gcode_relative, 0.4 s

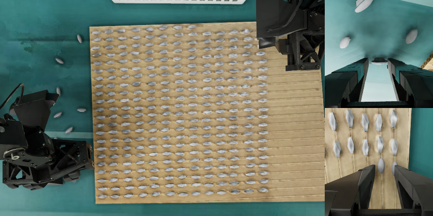R 175 -190 21, 9 27 -96, 99 4 11, 16. L -106 220 13, -37 -10 -92, 25 -97 1, 17. Camera -5 10 686, 5 3 -100, 1 -100 -3

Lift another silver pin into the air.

T1 G91 G1 X0.4 Y-0.1 Z-0.4 A0.0 B0.2 C-0.1 S10.3
T2 G91 G1 X0.2 Y-0.6 Z0.1 A0.0 B0.0 C0.0 S13.5
